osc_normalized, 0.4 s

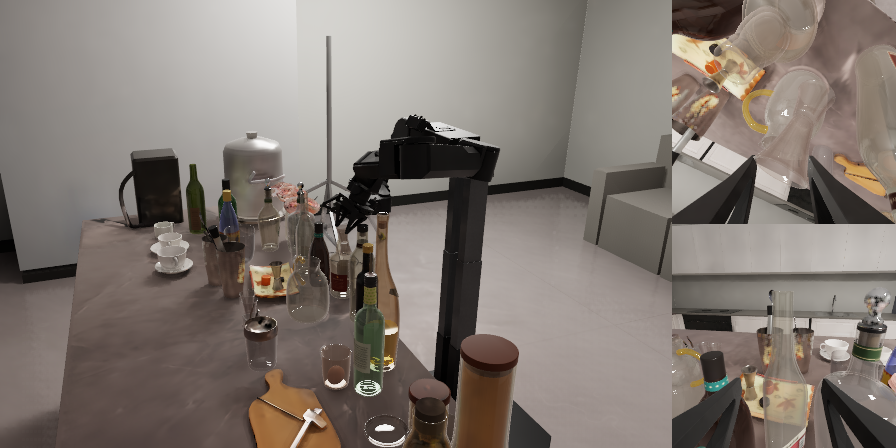R 333 -174 231, 98 13 12, 13 -99 -1, 62. L 392 108 262, 46 -8 -88, -42 86 -29, 40. Camera 1002 1680 887, -33 -88 -34, -94 35 0

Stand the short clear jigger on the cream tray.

[0.000, 0.000, 0.000, 0.000, 0.000, 0.000, -0.27, 0.284, -0.209, 0.068, -0.009, -0.044, -0.295, 0.45]
